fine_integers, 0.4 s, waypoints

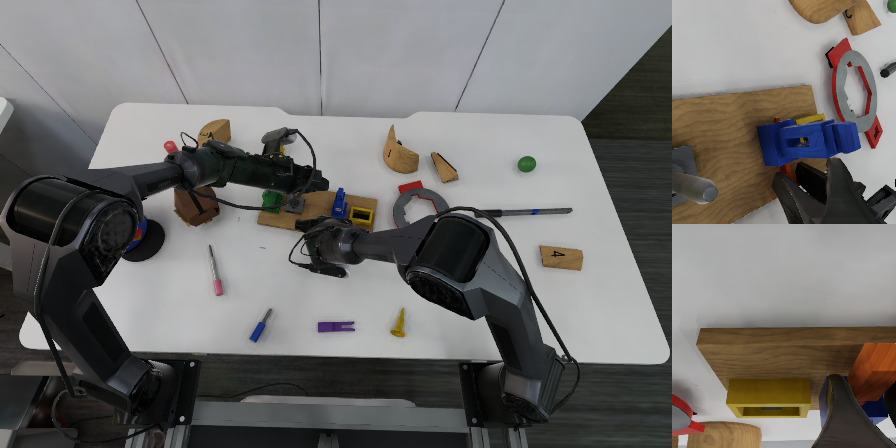R 343 -11 35, 58 -12 -81, 19 98 -1, 26. L 381 32 156, 23 -73 -65, -32 -68 66, 32. Camera -12 3 765, 44 -2 -90, 0 -100 2
34271,-1082,3509,2330,24995,-948,2558,38061,3164,15555,22982,-2641,4407,3171

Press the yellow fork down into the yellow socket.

32625,-699,5830,2262,24891,-928,2582,41642,2433,18217,23716,-1082,6114,3167
